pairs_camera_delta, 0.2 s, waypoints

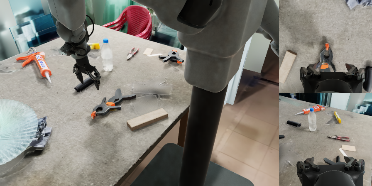R 274 -348 1440, -76 43 49, 14 -63 77, 89. L -213 -31 1099, 10 72 69, -84 -31 44, 89. Camera 772, 0 -82 -58

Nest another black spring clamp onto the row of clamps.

R: position x=-17 y=-5 z=+11 rotation rx=+4.9 ry=-2.9 rz=-10.5 | L: position x=+0 y=+0 z=+0 rotation rx=+0.0 ry=-0.1 rz=+0.1 grip=+1
